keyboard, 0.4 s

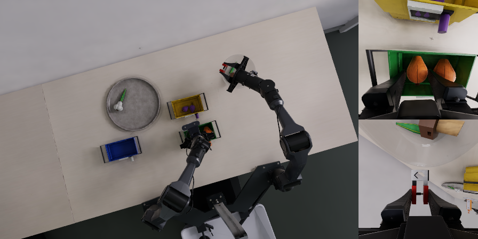R 208 1339 278, -69 54 49, -42 25 -87, 37. L 82 1444 -35, -4 99 10, 94 0 35, 53. Camera 1481, 0 100 4, 100 0 0

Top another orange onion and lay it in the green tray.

R> x2 L> d1 r17 s2 x1
